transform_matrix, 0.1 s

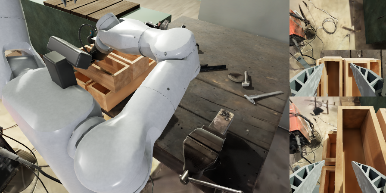R 315 317 204, -3 61 -79, 100 4 0, 49. L 383 504 404, -1 24 -97, 100 4 0, 50. Camera -103 -355 706, 55 48 -68, 66 -76 0
right matrix: -0.030 0.999 -0.026 0.315 0.793 0.040 0.607 0.317 0.608 -0.002 -0.794 0.204; gripper: 0.049
left matrix: -0.041 0.999 -0.006 0.383 0.970 0.041 0.238 0.504 0.238 0.004 -0.971 0.404; gripper: 0.050

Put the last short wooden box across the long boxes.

right matrix: -0.032 0.999 -0.026 0.309 0.797 0.041 0.603 0.291 0.604 -0.001 -0.797 0.246; gripper: 0.050
left matrix: -0.041 0.999 -0.006 0.383 0.970 0.041 0.239 0.504 0.239 0.004 -0.971 0.404
